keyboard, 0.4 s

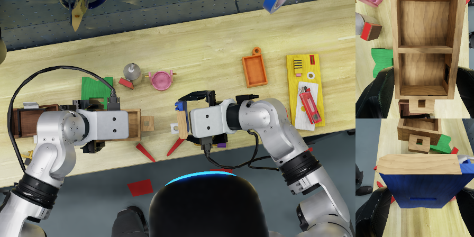R 15 917 155, -81 58 7, -11 -27 96, 66. L -148 924 142, 25 95 17, 4 17 -98, 62. Camera 1029, 0 99 17, 100 0 0

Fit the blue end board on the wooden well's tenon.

R> a6 r2 k2 e3 j2 x41 L> d14 r5 w8 i2 e1 x41
